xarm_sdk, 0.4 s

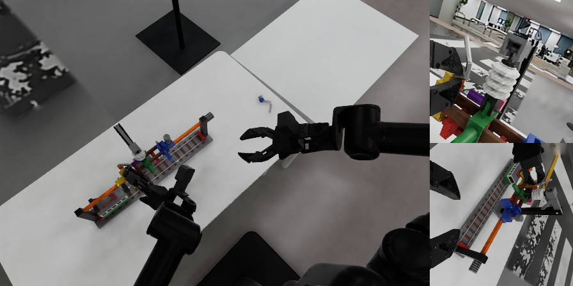R 414 -277 268, 65 50 -57, 61 -80 -1, 46. L 619 37 221, 97 12 -22, -15 -41 -90, 6. Camera 242 6 1053, 28 -27 -92, -69 -72 0
right.set_servo_cartesian([414.0, -276.5, 267.8, -178.9, -55.5, 36.3])
right.set_gripper_position(460)
left.set_servo_cartesian([618.6, 36.5, 220.6, -103.5, -22.5, -78.0])
left.set_gripper_position(64)

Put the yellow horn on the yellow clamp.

right.set_servo_cartesian([413.7, -276.6, 267.5, -178.9, -55.6, 36.4])
left.set_servo_cartesian([621.4, 34.3, 221.0, -104.0, -23.0, -64.3])
left.set_gripper_position(0)
